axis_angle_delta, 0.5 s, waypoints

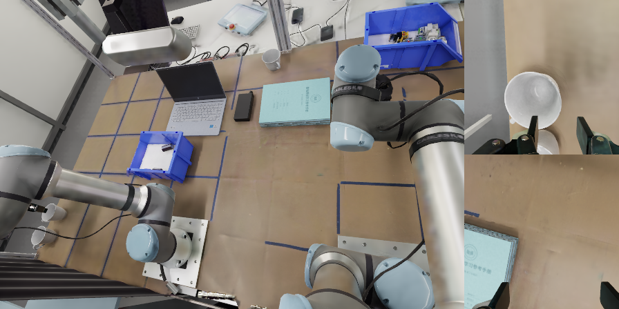R 438 -251 236, 21 5 -98, -95 -23 -22, 88. L 68 1071 151, 0 23 -97, 0 -97 -23, 42. Camera 4 -215 927, 39 37 -84, 15 -93 -34

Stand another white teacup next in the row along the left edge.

right position: 0.0 0.0 0.0
left position: 17.2 -6.8 1.6; rotation: -0.03 0.00 -1.00 19.0; gripper: 4.2
